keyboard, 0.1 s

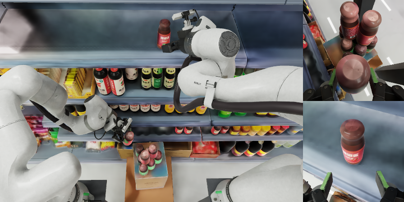R 101 621 663, -35 64 69, 89 0 45, 80. L -113 1169 462, 54 79 -29, -42 -4 -91, 56. Camera 1025, 1 85 52, 100 -2 0

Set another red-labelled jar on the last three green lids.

R> x1 L> d9 f5 s5 k1 e1 l2 x16
